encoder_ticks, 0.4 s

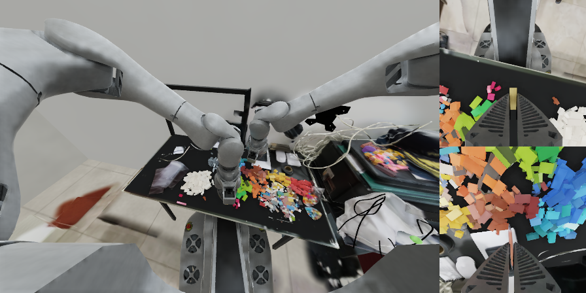R joints 38 -35 -136 -114 -12 -20 56, 392 -175 58, 33 -17 -93, 44 90 0, 6. L joints -34 20 126 -126 0 12 -57, 157 0 40, 0 1 -100, 0 100 1, 13. Base. Camera -107 25 597, 75 1 -67, 0 -100 -1
2482,1650,501,748,1907,1821,2688,6,1663,2279,3481,616,2049,2180,1400,13,0,0,2048

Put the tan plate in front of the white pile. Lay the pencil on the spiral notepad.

2496,1645,504,740,1911,1825,2694,3,1655,2283,3478,609,2045,2179,1398,9,0,0,2048
